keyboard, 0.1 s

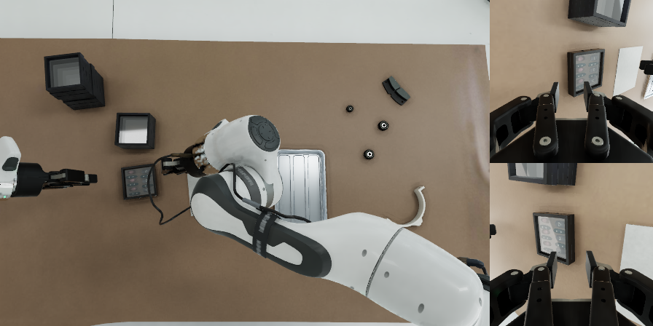R -162 797 102, -62 78 -8, 78 62 9, 34. L -372 798 77, 61 79 7, 78 -62 10, 34. Camera 886, 3 99 15, 100 -3 0

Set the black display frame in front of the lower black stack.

R> x1 L> x1
